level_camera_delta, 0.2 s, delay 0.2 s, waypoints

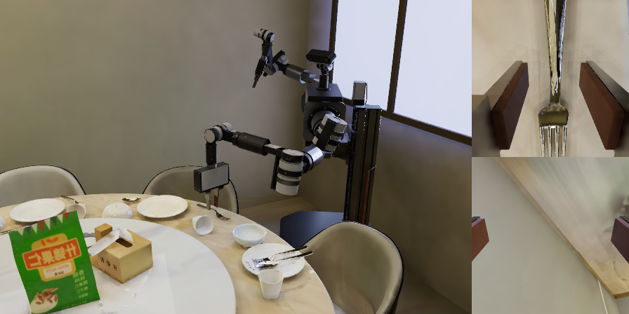R 115 534 2750, -31 95 4, -13 0 -99, 74. L -95 808 1650, 0 100 0, 76 0 65, 30. Base. Head 46 34. Camera 843, 0 34 94, 100 0 0

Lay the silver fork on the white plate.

R500500500 L500518500500500500470 B500500500 E499500
